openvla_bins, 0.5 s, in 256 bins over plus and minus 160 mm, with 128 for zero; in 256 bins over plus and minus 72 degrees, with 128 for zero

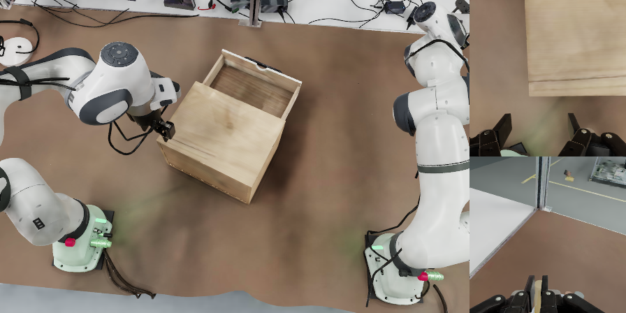R 888 -448 1287, 79 6 61, 31 82 -47, 13. L -231 -68 971, -1 38 92, 89 42 -16, 70. Camera 1164, 1 -39 -92

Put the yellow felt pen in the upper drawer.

133 97 69 128 127 130 0 128 128 128 128 128 128 204
